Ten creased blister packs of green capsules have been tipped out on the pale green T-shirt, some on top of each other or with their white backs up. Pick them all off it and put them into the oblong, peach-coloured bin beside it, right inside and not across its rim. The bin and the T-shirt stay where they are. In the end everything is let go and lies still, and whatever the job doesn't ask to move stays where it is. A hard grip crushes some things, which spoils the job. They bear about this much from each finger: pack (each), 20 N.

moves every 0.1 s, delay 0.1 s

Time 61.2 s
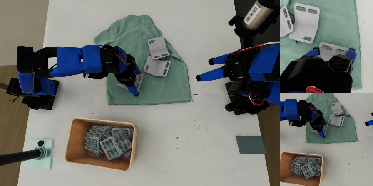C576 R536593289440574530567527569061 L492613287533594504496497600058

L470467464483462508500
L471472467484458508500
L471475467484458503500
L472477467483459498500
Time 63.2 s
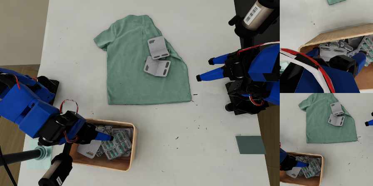C576 R536593289440574530567527569061 L460609250497600502405497530074

hold
hold
hold
R492500507493510503500 L501484499494500492500
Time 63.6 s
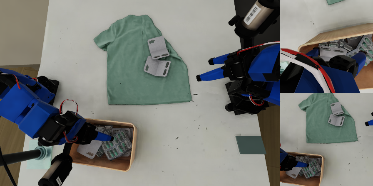C576 R536593289440574530567527569061 L461609250497600502405497530074

R485501514485521504500 L502469500489500484500
R482504517477530506515 L500451507485497477500
R482506517473537509515 L495443516484494475500
R483507516472538509511 L489464542487482478500
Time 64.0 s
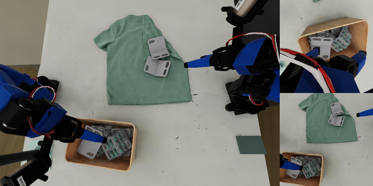C576 R530595295446579529584548523073 L463588250533592478410538523074

R484506515473538509500 L482491562492472483500
R485506514474539509500 L479515567496464488500
R485506513474540509500 L480525566498459488500
R486506513475540508500 L485527552499465491500
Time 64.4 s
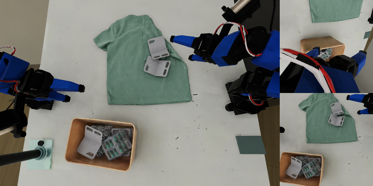C576 R524598301454585526571553453075 L457586274560580491420558482074

R486506513476540508500 L488523539500472492500
R486506513477541508500 L493515519500486497500
R485506512478542508500 L498510505500496502500
R485506513479542507500 L499508501500499503500
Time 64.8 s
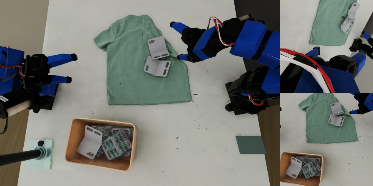C576 R519602306461589522520532407075 L454590283568573507433565464074

R485506513480543506500 L499508501500499503500
R485508513480543505500 L499509501500499504500
R485509514481543505500 L499509501500499504500
R483510515482544505500 L499505501
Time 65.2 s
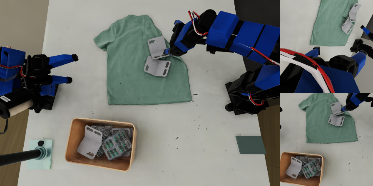C576 R513606311467593519456503410075 L454591283566574507432564464074

R482511516483545505500 L500503500
R483511515488535504500
R484512514492526503500
R491507508496514502500
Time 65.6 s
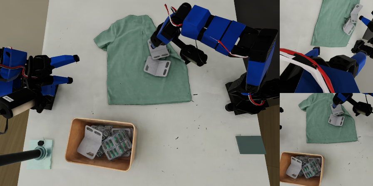C576 R507610316472595517419486443075 L454592283566575507432563463074

R497501503499503501500
R499498501
R499498500
hold
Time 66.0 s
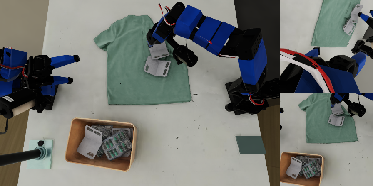C576 R506612318473595516415485450075 L454592283566575507432563463074

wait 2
R497508502
R495516503
R494520503
R494518504
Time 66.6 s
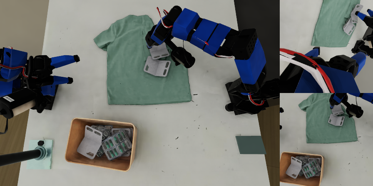C576 R505617318474595516415485450075 L454592283566575507432563463074

R495514503
R496509502
R499503503501500501493
R503500503501501500493
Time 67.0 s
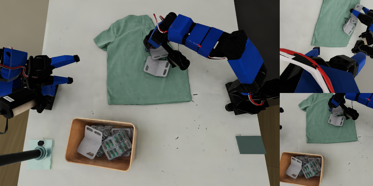C576 R503621319474595516415485450075 L454592283566575507432563463074

R502499502500501500487
R501500500500500500487
R500500500500499500487
R499500500500499500488
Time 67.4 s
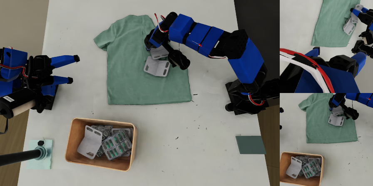C576 R504621320474595516414485451060 L454592283566575507432563463074

R500500500500500500490
R499498501501500501493
R500500500500499500493
hold
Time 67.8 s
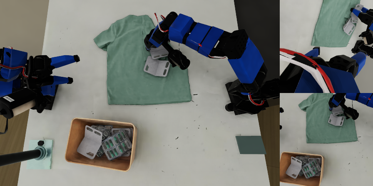C576 R504621320474595516414485451059 L454592283566575507432563463074

R499487495500498500504
R498473491500497501500
R491462474503490505500
R484460458505483508500
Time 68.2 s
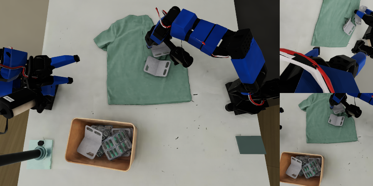C576 R503612316471594517416484448059 L454592283566575507432563463074

R482464447505479510500
R482469447505478512500
R481471444505477514500
R480472444505477516500
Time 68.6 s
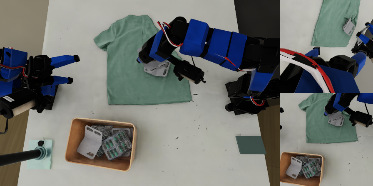C576 R495597295451586512440476424059 L454592283566575507432563463074

R480474443504477517500
R480475441502477517500
R480477440501478518500
R478477440500479520500
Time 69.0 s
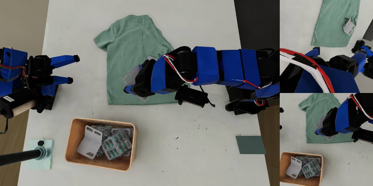C576 R486587271429570496474468409059 L454592283566575507432563463074

R478481439498480523500
R478483438496481526500
R480493438494483524500
R480503438494484522500
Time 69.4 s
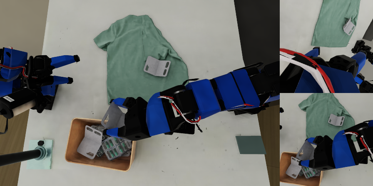C576 R476581247413541472510460409059 L454592283566575507432563463074

R489525459499490505500
R497543481505495490500
R499538494506498488500
R501530496504499490500
